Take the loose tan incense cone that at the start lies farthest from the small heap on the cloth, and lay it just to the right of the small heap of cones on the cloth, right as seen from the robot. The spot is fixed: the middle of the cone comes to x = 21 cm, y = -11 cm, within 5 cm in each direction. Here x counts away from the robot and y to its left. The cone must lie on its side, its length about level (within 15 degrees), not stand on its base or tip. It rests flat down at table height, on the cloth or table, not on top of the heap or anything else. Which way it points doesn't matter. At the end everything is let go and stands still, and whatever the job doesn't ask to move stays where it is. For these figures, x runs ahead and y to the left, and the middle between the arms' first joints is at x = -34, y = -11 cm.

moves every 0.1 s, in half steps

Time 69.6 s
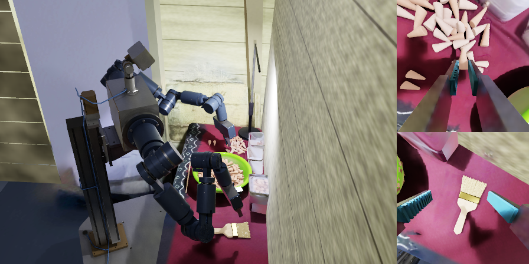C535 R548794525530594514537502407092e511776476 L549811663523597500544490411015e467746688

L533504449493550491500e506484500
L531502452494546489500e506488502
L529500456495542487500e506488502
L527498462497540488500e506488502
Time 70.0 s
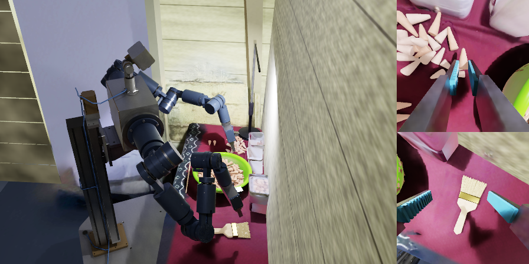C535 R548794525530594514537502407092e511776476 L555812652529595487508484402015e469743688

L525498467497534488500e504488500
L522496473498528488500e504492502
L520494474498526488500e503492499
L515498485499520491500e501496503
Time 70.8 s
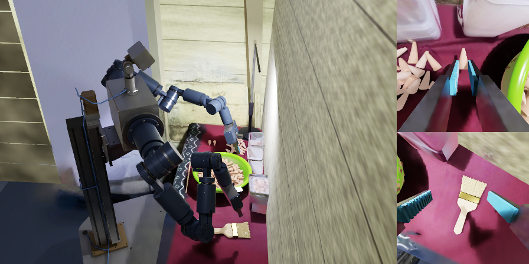C535 R548794525530594514537502407092e511776476 L561811645535591477480483403015e470741688

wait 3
L501508498
L503514499
L503516499
L503514497
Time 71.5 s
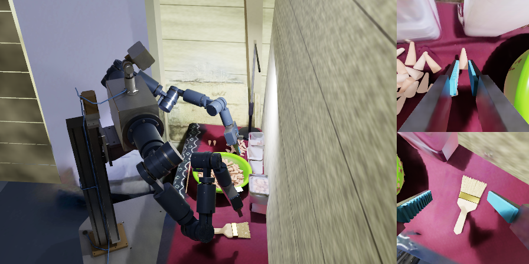C535 R548794525530594514537502407092e511776476 L562813645535591477480483403015e470740688

L503512499
L503512499
L501510498
L501508498
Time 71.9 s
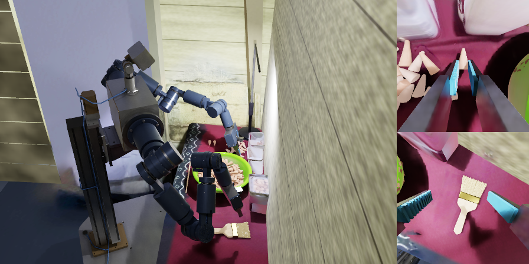C535 R548794525530594514537502407092e511776476 L562816645535591477480483403015e470740686

L503508499
L503508499
L501506498
L501506498
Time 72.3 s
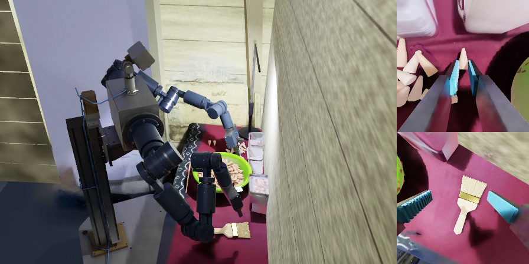C535 R548794525530594514537502407092e511776476 L562818644535591477480483403015e470740685

L502506501
L502504501
L501504498
hold
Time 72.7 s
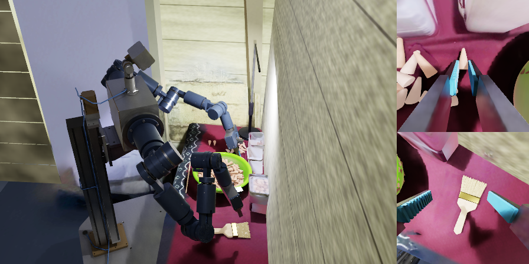C535 R548794525530594514537502407092e511776476 L563819644535591477480483403015e470740684

L500504500
L502504501
L501504498
L501504498
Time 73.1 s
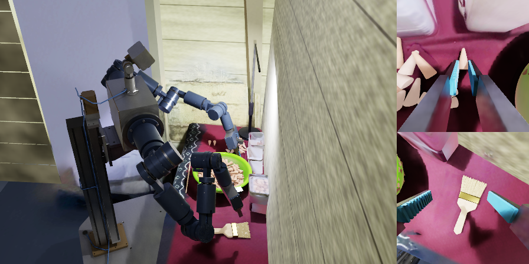C535 R548794525530594514537502407092e511776476 L563820644535591477480483403015e470739684

L500504500
L502504501
L503506499
L501504498
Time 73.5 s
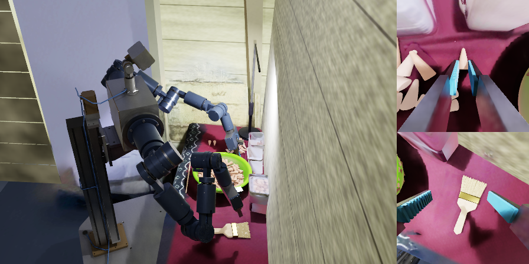C535 R548794525530594514537502407092e511776476 L563821644535591477480483403015e470739682

hold
hold
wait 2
L500500500499500502515
L500500500499500502515
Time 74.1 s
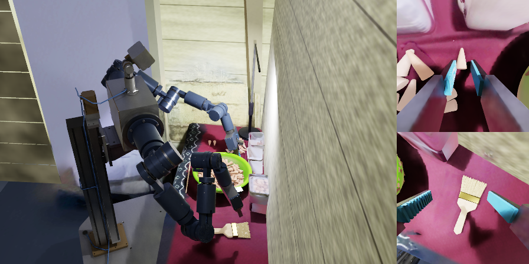C535 R548794525530594514537502407092e511776476 L563821644534591476480482404026e471738682

L502498496498502499505
hold
hold
hold
L497486501
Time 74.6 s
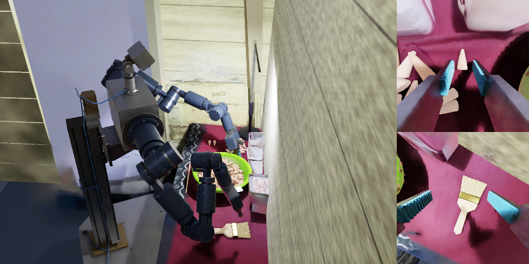C535 R548794525530594514537502407092e511776476 L563821644534591476479483404029e471738682

L495472502
L490454504500500500531
L482440507500498500531
L471420512501500498514
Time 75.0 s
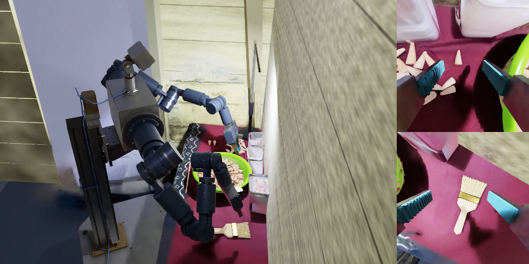C535 R548794525530594514537502407092e511776476 L560808645535590476480482404061e469741690

L461410520
L476446511e495508517
L494492508e498508495
hold
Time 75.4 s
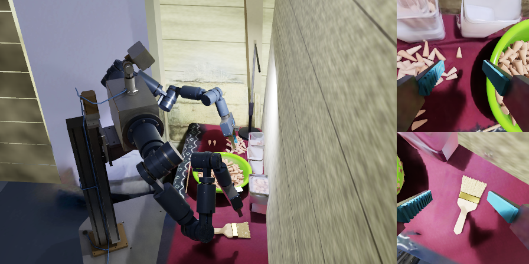C535 R548794525530594514537502407092e511776476 L556799647535591476480482404061e468743695

hold
hold
hold
hold
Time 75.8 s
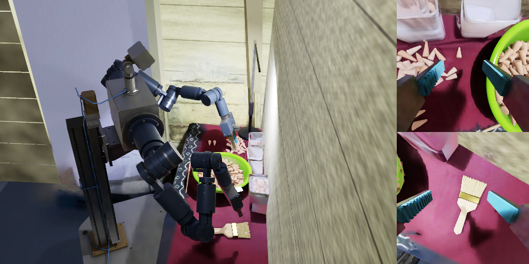C535 R548794525530594514537502407092e511776476 L556799647535591476480482404061e468743695

hold
hold
hold
hold
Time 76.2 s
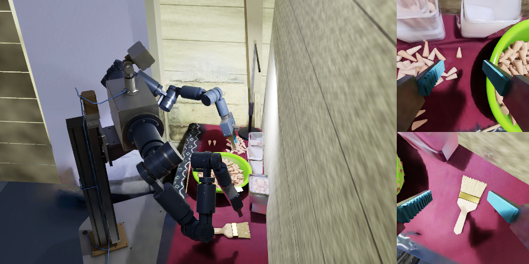C535 R548794525530594514537502407092e511776476 L556799647535591476480483404061e468743695

hold
hold
hold
hold
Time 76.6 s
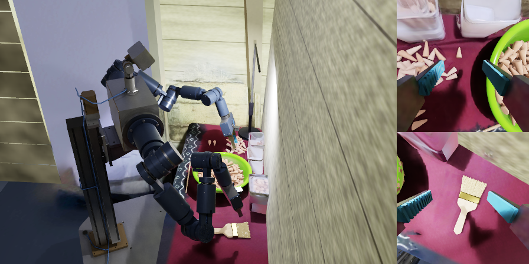C535 R548794525530594514537502407092e511776476 L556799647535591476480483404061e468743695

done
